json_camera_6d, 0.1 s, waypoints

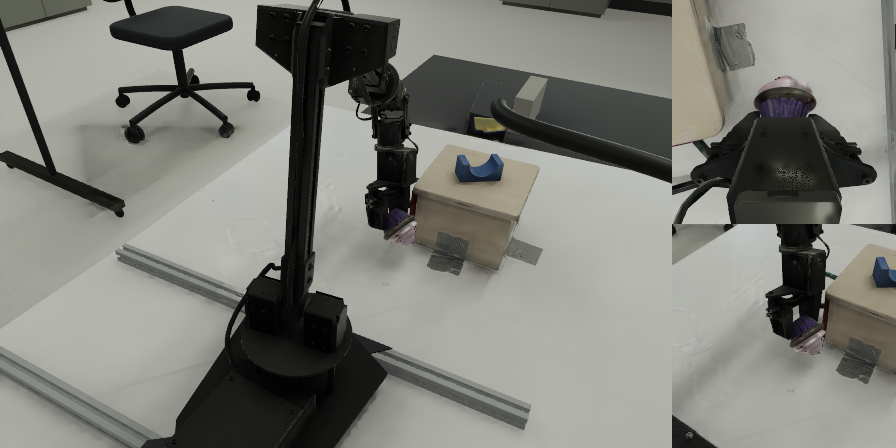R 73 -12 719, 3 94 34, -60 29 -75, 41. Camera 497, 1 -80 -60
{"arm": {"position": [0.073, -0.012, 0.719], "rotation": [0.801, 0.181, -0.571, -0.599, 0.286, -0.748], "gripper": 0.041}}

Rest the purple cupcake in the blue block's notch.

{"arm": {"position": [0.086, -0.077, 0.684], "rotation": [0.790, 0.220, -0.572, -0.612, 0.327, -0.720], "gripper": 0.025}}
